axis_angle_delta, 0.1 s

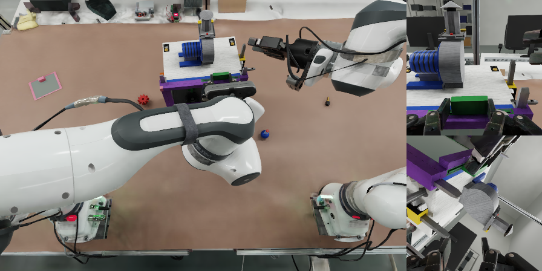R 430 -131 434, 49 84 -23, -39 45 80, 44. L 353 -32 371, 95 8 -30, 9 -100 1, 52. Camera -51 23 935, 35 0 -94, 0 -100 -1

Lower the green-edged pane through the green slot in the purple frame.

right position: 0.0 0.0 0.0; gripper: 4.4
left position: 0.0 0.1 0.0; gripper: 6.4
